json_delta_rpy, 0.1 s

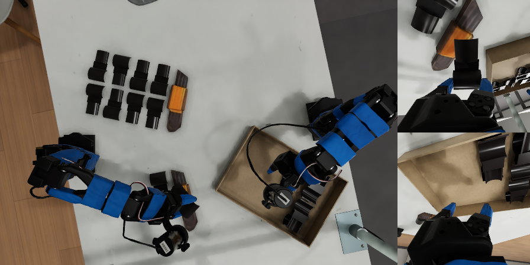R -114 -157 89, -24 34 -91, -81 -59 -1, 49. L -155 63 88, -34 -51 -79, 62 -75 22, 41. Camera 1 4 710, 2 0 -100, -14 -99 -1

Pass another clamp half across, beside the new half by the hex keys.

{"right": {"position": {"x": -1.9, "y": -14.7, "z": -6.8}, "rotation": {"roll": -5.3, "pitch": -4.4, "yaw": 4.3}}, "left": {"position": {"x": -16.4, "y": 12.2, "z": -10.1}, "rotation": {"roll": 4.8, "pitch": -5.3, "yaw": -7.0}, "grip": 0.15}}
